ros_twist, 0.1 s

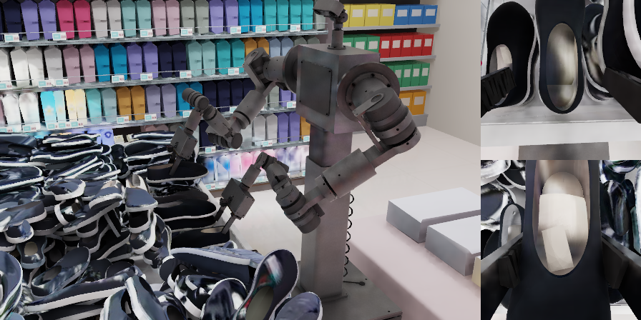R 570 -162 351, 47 0 -88, 0 -100 0, 52. L 429 53 185, 53 -6 -85, -1 -100 6, 90. Camera 943 1675 1068, -32 -88 -34, -94 34 0

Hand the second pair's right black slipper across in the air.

right_twist: {linear: {x: -0.005, y: 0.001, z: -0.051}, angular: {x: 0.00, y: 0.00, z: 0.00}}
right_gripper: {position: 0.012}
left_twist: {linear: {x: 0.012, y: -0.006, z: -0.055}, angular: {x: -0.10, y: 0.01, z: 0.00}}
left_gripper: {position: 0.088}
